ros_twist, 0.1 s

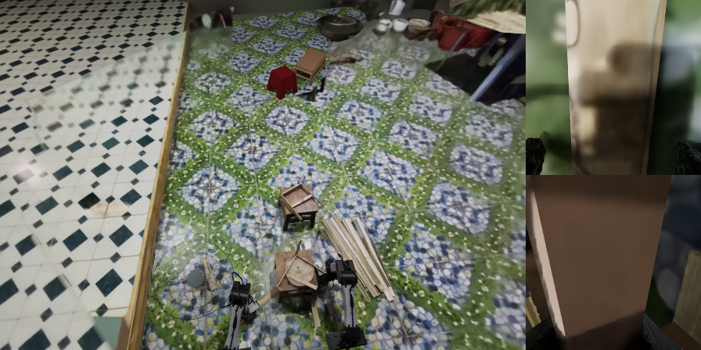R 328 -232 103, -11 77 -63, -9 -64 -76, 35. L 233 217 17, 3 -11 -99, -88 -48 3, 79. Camera -8 147 1897, 59 -9 -81, -14 -99 0

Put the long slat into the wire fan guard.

right_twist: {linear: {x: 0.000, y: 0.000, z: 0.000}, angular: {x: 0.00, y: 0.00, z: 0.00}}
right_gripper: {position: 0.000}
left_twist: {linear: {x: 0.001, y: 0.000, z: -0.015}, angular: {x: 0.00, y: 0.00, z: 0.00}}
left_gripper: {position: 0.080}
